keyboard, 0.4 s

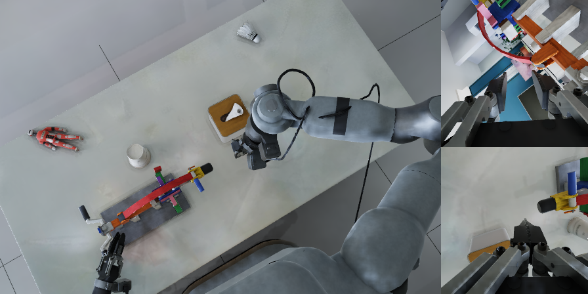R 45 1161 267, -28 96 -9, -92 -29 -26, 0. L -289 1223 44, 25 5 97, -58 81 10, 32. Camera 1365, 0 97 24, 100 0 0

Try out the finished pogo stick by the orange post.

R> d41 f7 w22 k2 e2 l2 L> d12 f3 w1 i1 q6 l5
